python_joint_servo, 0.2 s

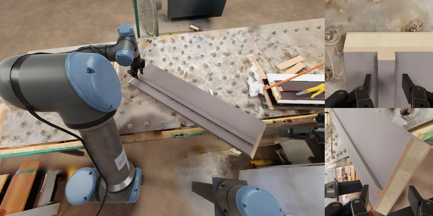R joints -135 -108 -112 -91 133 -60, 301 -535 108, 12 82 -55, 3 -56 -83, 56. L joints -84 -118 -94 -58 90 -55, 641 237 81, 0 -1 -100, 87 -50 0, 46. Camera 58 -4 766, 45 8 -89, 10 -99 -4
right.servo_j([-2.348, -1.892, -1.961, -1.582, 2.319, -1.050])
right.gripper.move(0.056)
left.servo_j([-1.466, -2.055, -1.642, -1.019, 1.573, -0.962])
left.gripper.move(0.046)

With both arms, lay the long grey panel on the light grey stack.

right.servo_j([-2.457, -2.021, -2.008, -1.625, 2.546, -1.076])
